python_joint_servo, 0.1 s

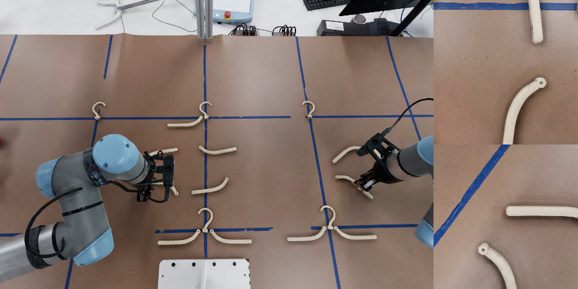R joints 40 -103 109 -58 116 23, 341 -520 42, 0 0 -100, 59 -81 0, 31. L joints -25 -116 -103 -94 -107 18, 349 167 40, 0 0 -100, -100 1 0, 31. Camera 190 -22 798, 36 -3 -93, -3 -100 2
right.servo_j([0.704, -1.796, 1.898, -1.019, 2.023, 0.397])
right.gripper.move(0.031)
left.servo_j([-0.436, -2.031, -1.806, -1.632, -1.872, 0.306])
left.gripper.move(0.031)

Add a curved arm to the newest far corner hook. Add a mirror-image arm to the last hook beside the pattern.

right.servo_j([0.696, -1.807, 1.897, -1.003, 2.018, 0.340])
left.servo_j([-0.438, -2.038, -1.794, -1.636, -1.870, 0.393])
left.gripper.move(0.030)
